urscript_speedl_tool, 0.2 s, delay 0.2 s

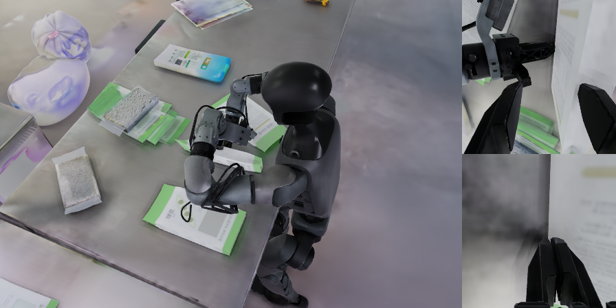R -16 938 684, -18 76 -62, -24 -64 -73, 0. L -25 816 645, 13 93 35, -28 37 -89, 47. Camera 950, 0 81 59, 100 0 0

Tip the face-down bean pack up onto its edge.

speedl(in_tool([0.001, -0.003, 0.002, 0.02, 0.01, 0.01]), a=5) # right
rq_move(255) # right
speedl(in_tool([0.000, -0.042, 0.022, 0.00, 0.00, -0.01]), a=5) # left
rq_move(113) # left
